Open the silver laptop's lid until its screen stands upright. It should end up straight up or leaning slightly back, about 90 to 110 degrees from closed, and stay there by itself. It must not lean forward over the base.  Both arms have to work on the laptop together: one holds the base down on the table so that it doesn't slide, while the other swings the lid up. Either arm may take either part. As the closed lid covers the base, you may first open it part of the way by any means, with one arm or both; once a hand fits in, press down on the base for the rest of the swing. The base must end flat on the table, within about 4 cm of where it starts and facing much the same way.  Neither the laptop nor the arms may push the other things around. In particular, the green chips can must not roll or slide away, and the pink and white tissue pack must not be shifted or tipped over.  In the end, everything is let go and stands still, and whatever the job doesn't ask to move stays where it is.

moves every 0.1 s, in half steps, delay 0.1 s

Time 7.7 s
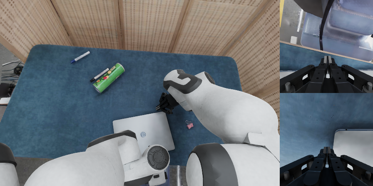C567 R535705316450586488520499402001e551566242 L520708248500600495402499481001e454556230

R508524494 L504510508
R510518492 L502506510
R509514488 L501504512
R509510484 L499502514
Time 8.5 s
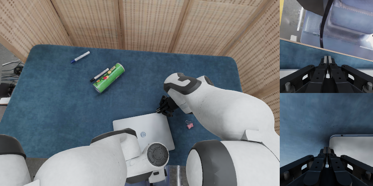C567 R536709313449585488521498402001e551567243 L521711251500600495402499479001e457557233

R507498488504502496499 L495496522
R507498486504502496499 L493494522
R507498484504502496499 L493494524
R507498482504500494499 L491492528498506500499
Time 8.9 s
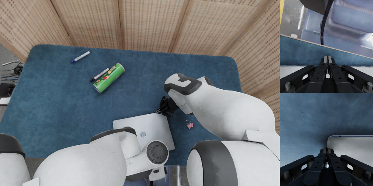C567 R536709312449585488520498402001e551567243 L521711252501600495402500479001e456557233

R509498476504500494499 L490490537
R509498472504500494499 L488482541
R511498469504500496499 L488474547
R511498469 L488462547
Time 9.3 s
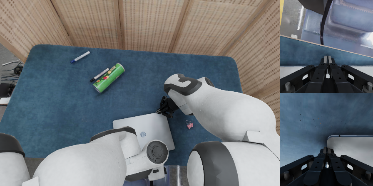C567 R537709312449586489520499402001e551566243 L521711252500600495402499481001e456557233

R508500468 L488448547
R508500468 L490430549
R506502466 L490412551
R506502466 L491390557
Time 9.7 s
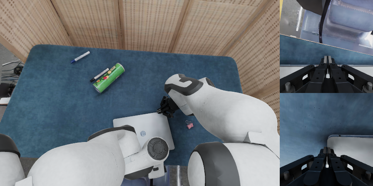C567 R537709313449586490519500402001e551566242 L520709253499600493402498481001e454556233

R504502464 L491374563
R504502466 L489366571504500494499
R502504466 L488368577506500494499
R502506466 L488386575506500494499
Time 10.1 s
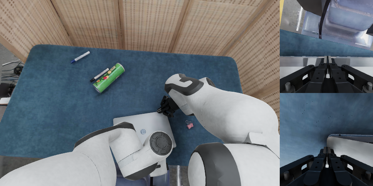C567 R537708313449586491519501402001e551566242 L519699255498600492402496481001e448552227

R502506466 L488402573506500494499
R502508466 L489420567504500494499
R502510468 L489434563502500494499
R502510468 L491444557500500494499
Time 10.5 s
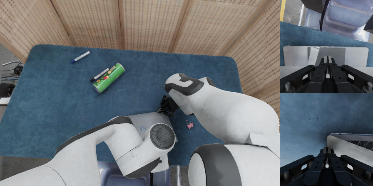C567 R537708314449586492519502402001e551565242 L519686261498600495402497481001e441549219

R502512468 L491454553500500494499
R502512468 L492458548500500494499
R503512470496498496499 L492462546500502494499
R503512470496498496499 L492464546500502494499
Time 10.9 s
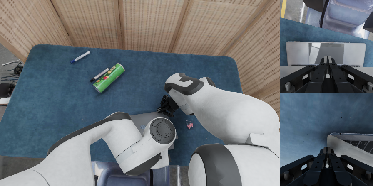C567 R537707314449586492519502402001e551565242 L518681264498600495402497481001e439548217

R503512470496498496499 L492464544500502494499
R503514472496498496499 L492464542500500494499
R503514472496498496499 L494470538500500494499
R503514470496498496499 L494476534500500494499
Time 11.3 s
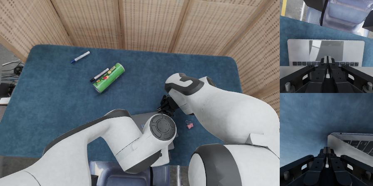C567 R537707314449586492519502402001e551565242 L518678266498600495402497481001e438548216

R503514470496498496499 L496480532498502494499
R503514470496498496499 L495482530498502494499
R503514470496498496499 L495484528498502494499
R503514470496498496499 L495484528500502494499
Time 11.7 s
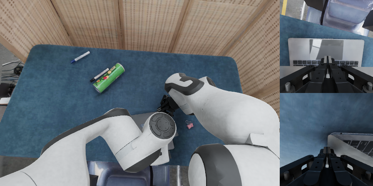C567 R537707314449586492519502402001e551565242 L518678266498600495402497481001e437548216

R503514470496498496499 L495484528
R503514470496498496499 L495484528
R504508490496502496499 L498492508500504494499
R504500508496506496499 L501500488500508494499
R523482521496506496499 L501500482504508496499
R542462536496506496499 L501502478506506496499
R542464532496504496499 L497502478506506498499
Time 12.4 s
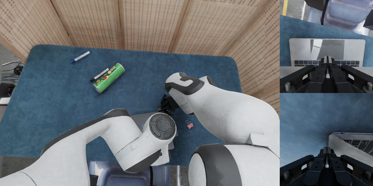C567 R537707315449586492518502402001e551565242 L518678266499600496402498482001e437548216

R565464521496504496499 L491504480510504500499
R580468508496502496499 L489504485514502501499
R590468500494502494499 L487504485516500503499
R587470472496500494499 L485506487522500503499
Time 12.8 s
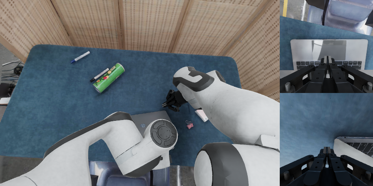C567 R544702320449586493517502401001e554565241 L520679265500600499401500484001e438548215

R575472446496500496499 L485508489526500505499
R548480448 L483506489520500503499
R539486428 L482504491518500503499
R536492414498496494499 L480504497516500501499
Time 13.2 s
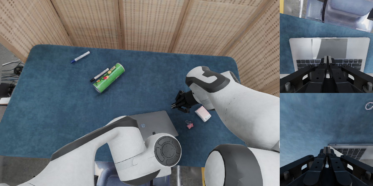C567 R556699317448585493515501401001e557564239 L520680264498599510401499484001e438548214

R539494398498496494499 L480506501518500503499
R536494410500496494499 L480504501516500503499
R527494405500498494499 L480506503516498503499
R521496401502498494499 L482506505516498503499
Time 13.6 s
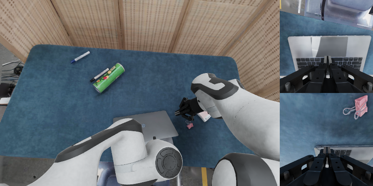C567 R560699306448585492515500401001e558561234 L520681264497598518401499484001e438548214

R517500391502496492499 L480508505518498503499
R516500407502496492499 L482508503514498501499
R507504406502498492499 L484510503514500501499
R499508404504498492499 L484512507514500503499
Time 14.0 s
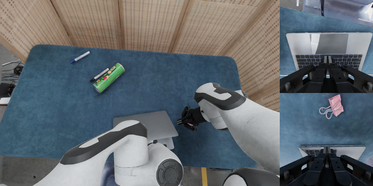C567 R562699294447584491515499401001e558557228 L520682264496596526401500484001e439548214

R493514394504498492499 L482512509516498503499
R475518397504498492499 L484512509516498503499
R459518404504500492499 L484512509516498503499
R460514426504500492499 L484510509512498503499
